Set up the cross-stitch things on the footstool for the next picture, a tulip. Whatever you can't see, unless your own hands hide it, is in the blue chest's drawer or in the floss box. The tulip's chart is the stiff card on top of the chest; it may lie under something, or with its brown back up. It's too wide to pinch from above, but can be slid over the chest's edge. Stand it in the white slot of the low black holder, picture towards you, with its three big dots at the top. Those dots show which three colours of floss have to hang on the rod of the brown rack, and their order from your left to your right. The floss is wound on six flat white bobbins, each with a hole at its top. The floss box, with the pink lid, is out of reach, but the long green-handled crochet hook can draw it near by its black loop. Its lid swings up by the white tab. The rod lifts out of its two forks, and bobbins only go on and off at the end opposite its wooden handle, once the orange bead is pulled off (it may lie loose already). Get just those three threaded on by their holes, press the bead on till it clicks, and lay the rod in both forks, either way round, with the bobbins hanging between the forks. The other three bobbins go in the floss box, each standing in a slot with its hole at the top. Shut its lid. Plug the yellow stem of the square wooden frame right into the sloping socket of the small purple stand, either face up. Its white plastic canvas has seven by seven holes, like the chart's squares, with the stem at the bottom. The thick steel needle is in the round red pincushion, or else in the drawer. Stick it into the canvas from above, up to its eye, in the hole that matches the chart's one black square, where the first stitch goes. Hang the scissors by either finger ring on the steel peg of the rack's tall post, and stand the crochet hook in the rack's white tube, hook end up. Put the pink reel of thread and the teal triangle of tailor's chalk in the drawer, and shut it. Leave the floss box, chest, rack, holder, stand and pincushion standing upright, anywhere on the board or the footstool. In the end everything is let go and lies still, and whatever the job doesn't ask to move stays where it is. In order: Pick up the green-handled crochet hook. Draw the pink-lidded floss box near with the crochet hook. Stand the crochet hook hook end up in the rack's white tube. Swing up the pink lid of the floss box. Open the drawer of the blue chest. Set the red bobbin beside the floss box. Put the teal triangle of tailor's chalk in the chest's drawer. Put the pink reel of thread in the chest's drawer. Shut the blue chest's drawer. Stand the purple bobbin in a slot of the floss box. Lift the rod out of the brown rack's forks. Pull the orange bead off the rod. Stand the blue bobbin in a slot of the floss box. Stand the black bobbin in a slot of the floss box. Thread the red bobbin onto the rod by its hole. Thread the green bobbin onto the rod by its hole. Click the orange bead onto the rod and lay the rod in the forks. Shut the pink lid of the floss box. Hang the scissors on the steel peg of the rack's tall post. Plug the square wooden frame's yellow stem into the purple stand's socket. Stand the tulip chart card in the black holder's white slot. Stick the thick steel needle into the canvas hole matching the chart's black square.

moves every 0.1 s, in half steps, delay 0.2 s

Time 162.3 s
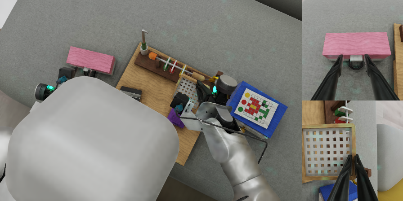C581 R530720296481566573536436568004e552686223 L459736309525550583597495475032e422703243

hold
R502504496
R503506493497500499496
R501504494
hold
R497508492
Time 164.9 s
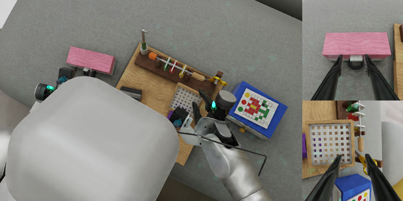C581 R532721287485568572545440566035e553686216 L459736309525550583597495475032e422703243

R556496502489556527500
R557500503489556527500
R555502504491556527500
R554506503491556527500
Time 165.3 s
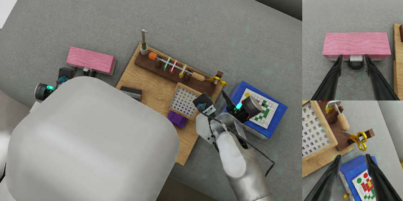C581 R543720287499571570576455547035e553686214 L459736309525550583597495475032e422703243

R553510504490556528500
R553514504490556528500
R554514505490556528500
R554520505490556528500
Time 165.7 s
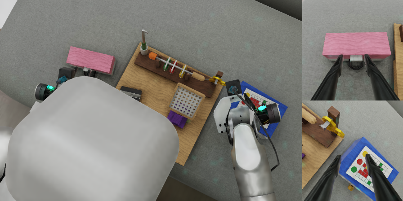C581 R555722287512578562596475512035e552687217 L459736309525550583597495475032e422703243

R554522505490556528500
R551524505490556528500
R552526507493556529500
R527516504497532517500
